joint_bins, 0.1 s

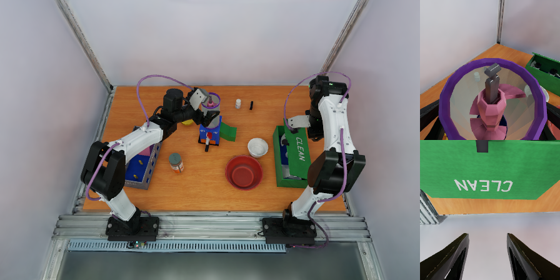R joints -8 98 101 -89 15 -96, 303 -395 225, 0 -26 -96, 100 -4 1, 45. L joints -28 97 69 9 25 9, 420 4 249, 56 -77 -32, -81 -59 1, 91. Camera -160 -12 966, 51 2 -86, 1 -100 -1

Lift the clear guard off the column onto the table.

128 128 128 128 128 128 124 128 128 128 129 128 127 236
